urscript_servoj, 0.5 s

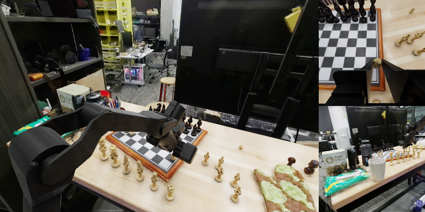R joints -15 107 75 -23 0 -1, 460 -120 83, 55 -14 -82, -24 -97 0, 17. Camera 13 -218 524, 82 31 -48, 38 -93 4
servoj([-0.2584, 1.8745, 1.3117, -0.3997, -0.0069, -0.0095])
rq_move(205)

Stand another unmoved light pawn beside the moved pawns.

servoj([-0.5603, 1.9286, 1.3578, -0.3897, -0.0012, -0.0021])
rq_move(255)
